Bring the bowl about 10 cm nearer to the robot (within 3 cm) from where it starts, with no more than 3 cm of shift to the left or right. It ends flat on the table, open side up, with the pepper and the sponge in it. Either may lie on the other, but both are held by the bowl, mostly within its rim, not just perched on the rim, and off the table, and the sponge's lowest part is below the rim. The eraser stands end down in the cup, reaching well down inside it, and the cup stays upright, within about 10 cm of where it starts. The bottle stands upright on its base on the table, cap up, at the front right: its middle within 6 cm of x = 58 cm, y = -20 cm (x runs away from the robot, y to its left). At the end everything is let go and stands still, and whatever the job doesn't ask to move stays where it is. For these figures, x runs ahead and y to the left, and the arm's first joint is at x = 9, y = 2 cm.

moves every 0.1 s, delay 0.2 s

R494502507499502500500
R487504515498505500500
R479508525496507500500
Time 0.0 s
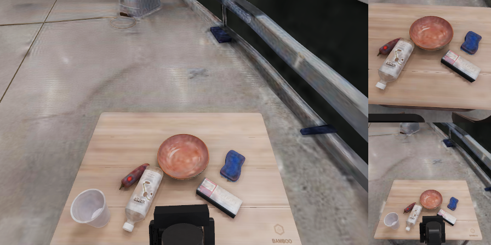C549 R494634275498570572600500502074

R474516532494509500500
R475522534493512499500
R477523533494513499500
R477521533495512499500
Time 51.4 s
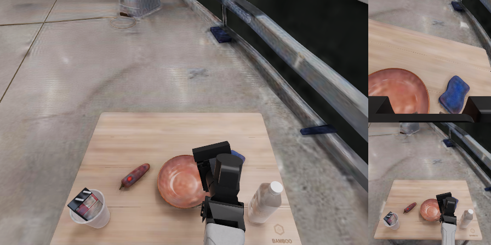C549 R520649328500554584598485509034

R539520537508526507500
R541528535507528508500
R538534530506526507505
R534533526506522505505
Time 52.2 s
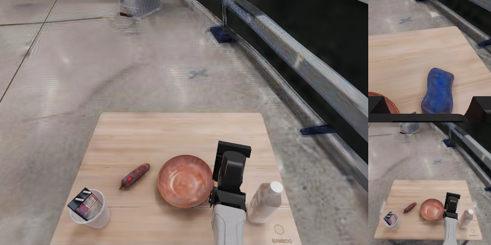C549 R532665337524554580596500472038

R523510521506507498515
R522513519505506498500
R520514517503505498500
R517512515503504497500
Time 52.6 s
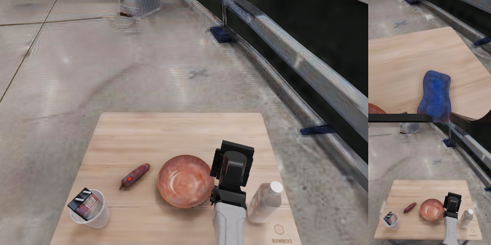C549 R535666340527552581595501468065

R516510516504504497510
R516511515504504497510
R517512516503504497505
R517512515503503497500
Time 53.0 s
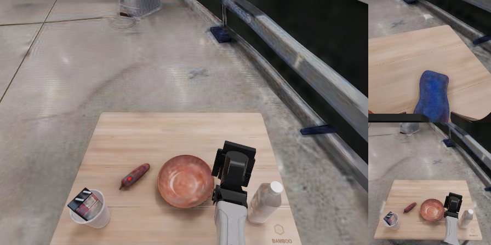C549 R537668341528552581594502466075

R516509513503503497500
R514507511503503497500
R512506512503503497500
R512507512503502497500
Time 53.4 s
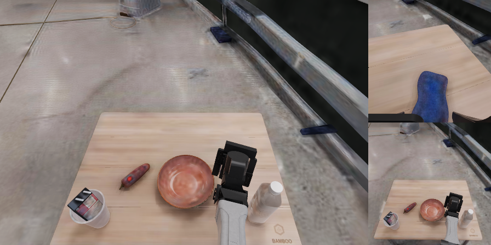C549 R538670341529552580594502465075

R512506512503502497500
R511506512503502497500
R511507512503502497500
R511506512503502497500
R512507512503502497500
R512507512503502497500
R512507512503502497500
R511507512503502497500
R511507512503502497500
R510507509502502497500
R509505507502502497500
R509504507502502497500
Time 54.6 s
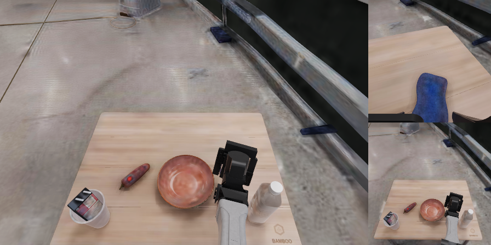C549 R539670343529551581594502465075

R509504507502502498500
R508505506501502498500
R508505506501502498500
R508505506501502498500
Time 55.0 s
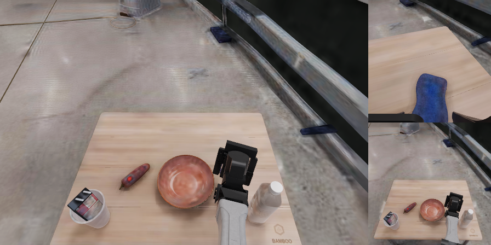C549 R539670343529551581594502465075

R508506506501502498500
R508506506501502498500
R507506504
R506504504
R506503504
R505504504
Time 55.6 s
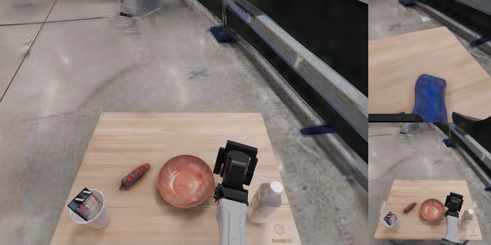C549 R540670343530551581593501464075

R507507511
R509511517
R511517523
R511525523
R510531518
R509536512497501499500
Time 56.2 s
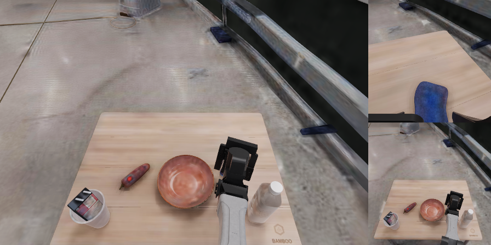C549 R542672350531547583593502464075

R506533504496501500500
R505527502497501499500
R505520500
R504516501498501499500
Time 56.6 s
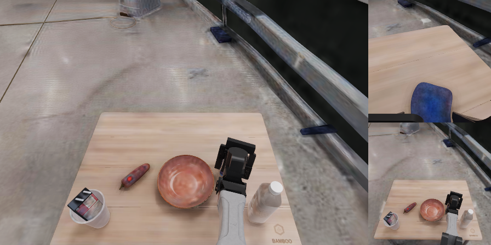C549 R543681353531550581593501464075

R504516501
R504519500
R503521499498501499500
R504521499
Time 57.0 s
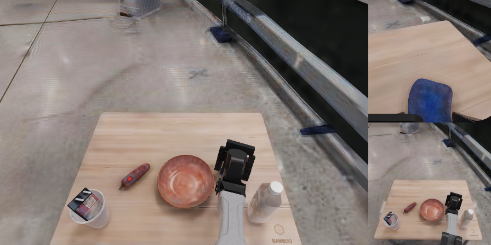C549 R543683353531551580593501464075

R503523499497501499500
R503526498497501500500
R503526497496501500500
R502529496496501500500
